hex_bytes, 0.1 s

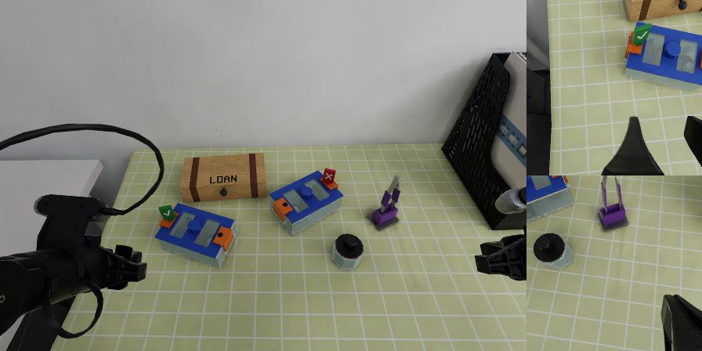R 320 402 210, -6 82 56, 99 0 11, 0. L -228 406 209, 7 82 56, 99 0 -12, 40. Camera 567, -2 74 67, 100 3 0

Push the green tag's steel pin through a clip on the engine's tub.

8008008008028048099967FE80580080080080097C
